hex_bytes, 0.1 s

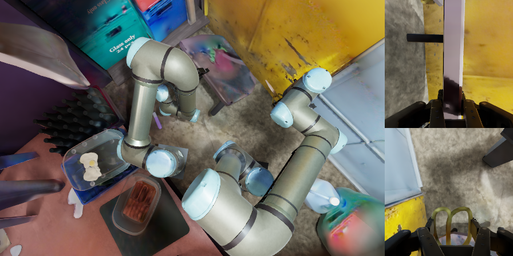R 321 930 214, 0 100 1, -88 0 -47, 60. L -19 1095 436, 72 46 53, 38 -89 26, 27. Camera 1391, -8 99 11, 100 9 0

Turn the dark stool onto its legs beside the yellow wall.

8008008008008008006C27FB7FA8077F58117F6FFF
